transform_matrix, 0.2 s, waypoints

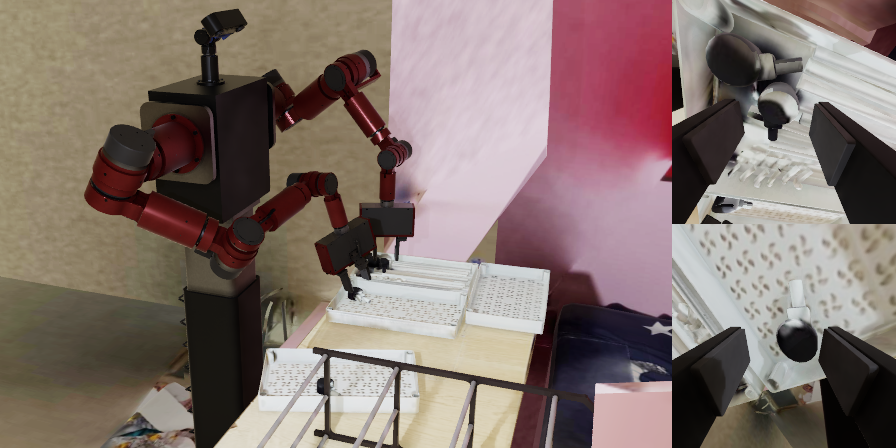R 395 -12 57, 22 17 -96, -49 -83 -26, 52. L 414 185 53, 0 0 -100, 94 34 0, 50. Camera 938 -1681 851, -32 88 -34, 94 34 0
right matrix: 0.842 -0.493 0.220 0.395 -0.531 -0.831 0.167 -0.012 0.100 -0.258 -0.961 0.057; gripper: 0.052
left matrix: -0.336 0.942 -0.002 0.414 0.942 0.336 0.000 0.185 0.001 -0.002 -1.000 0.053; gripper: 0.050

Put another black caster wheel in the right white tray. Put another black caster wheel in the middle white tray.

right matrix: 0.842 -0.492 0.220 0.394 -0.529 -0.832 0.165 -0.013 0.102 -0.256 -0.961 0.050
left matrix: -0.342 0.940 -0.004 0.414 0.940 0.342 0.001 0.185 0.002 -0.004 -1.000 0.047
